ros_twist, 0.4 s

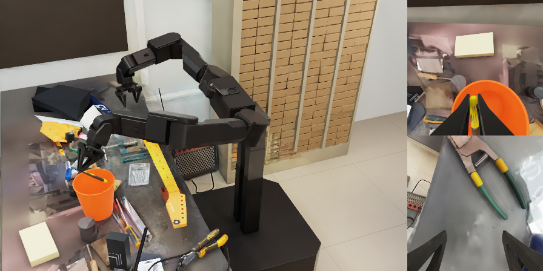R 462 -456 59, -4 21 -98, 90 43 5, 70. L 759 238 237, 59 29 -75, 23 -96 -18, 10. Base. Camera 768 1610 1267, -26 -78 -56, -95 32 0

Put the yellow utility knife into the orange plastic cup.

right_twist: {linear: {x: 0.000, y: 0.000, z: 0.000}, angular: {x: 0.00, y: 0.00, z: 0.00}}
right_gripper: {position: 0.071}
left_twist: {linear: {x: 0.001, y: 0.007, z: -0.027}, angular: {x: 0.00, y: -0.02, z: 0.06}}
left_gripper: {position: 0.000}
cmd_vel: {linear: {x: 0.000, y: 0.000}, angular: {z: 0.000}}
